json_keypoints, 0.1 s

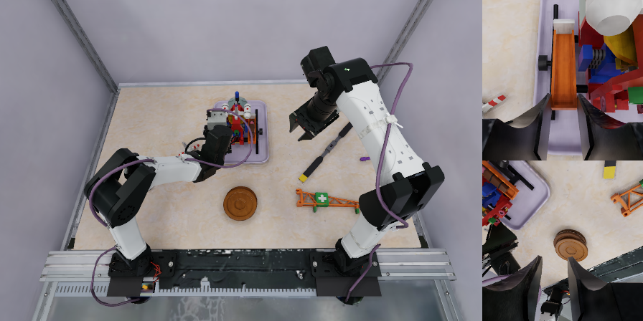R 314 -161 253, 27 7 -96, -74 -63 -25, 30. L 414 76 81, 91 -1 -42, 0 -100 2, 29. Camera -114 -18 855, 49 2 -87, 0 -100 -2
{"right": {"points": [282.5, -169.1, 368.1, 332.9, -145.4, 259.0, 295.8, -176.9, 246.5]}, "left": {"points": [304.7, 76.7, 131.0, 413.9, 51.7, 81.5, 413.7, 100.5, 80.4]}}

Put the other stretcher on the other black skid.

{"right": {"points": [282.6, -169.3, 368.0, 332.9, -145.2, 258.8, 295.7, -176.9, 246.3]}, "left": {"points": [313.9, 74.6, 131.8, 422.7, 63.6, 81.4, 422.7, 83.6, 81.0]}}
